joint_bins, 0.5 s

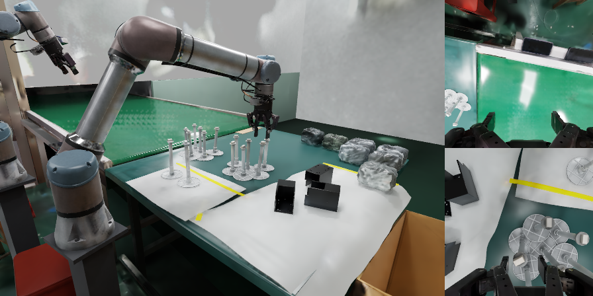R joints 62 -58 72 -103 -90 -27, 682 -515 180, -1 0 -100, 0 100 0, 49. L joints 72 -126 113 -103 -81 -16, 376 364 423, 47 1 -88, 0 100 1, 88. Camera -303 -982 489, 78 53 -32, 56 -83 0

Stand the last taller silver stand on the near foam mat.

128 128 129 127 128 128 140 128 128 128 128 128 128 255
